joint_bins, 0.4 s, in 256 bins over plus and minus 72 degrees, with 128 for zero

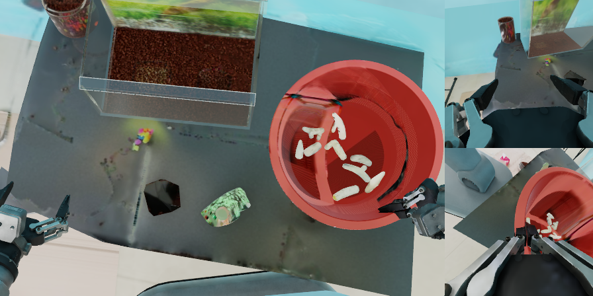R joints -66 -2 -22 104 -4 33 -21, 194 -290 119, 4 62 -78, 89 33 31, 5. L joints 121 -49 -41 -114 -32 0 8, 286 319 123, 75 -24 -61, -31 -95 0, 100. Camera 135 6 1226, 18 -2 -98, -9 -100 0

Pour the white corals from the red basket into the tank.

128 126 128 129 129 128 128 0 128 128 128 128 128 128 128 255
